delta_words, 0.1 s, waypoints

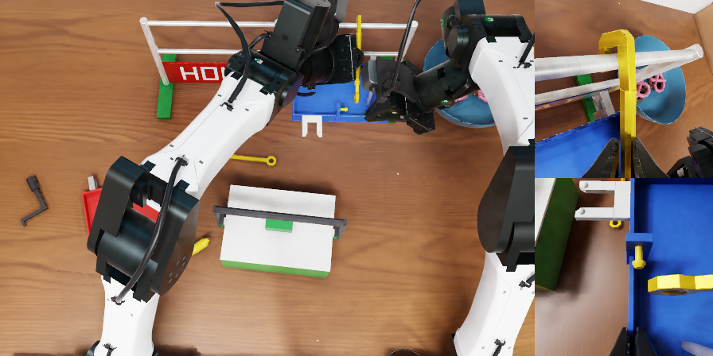R 169 769 381, -68 73 -4, 3 8 100, 3. L 137 713 455, 69 57 44, 72 -63 -30, 7. Camera 901, -1 94 33, 100 1 0

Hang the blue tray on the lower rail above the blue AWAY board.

R right 4 up 1 away 5 tipaway 0 close 3 L away 1 tipnear 1 close 7
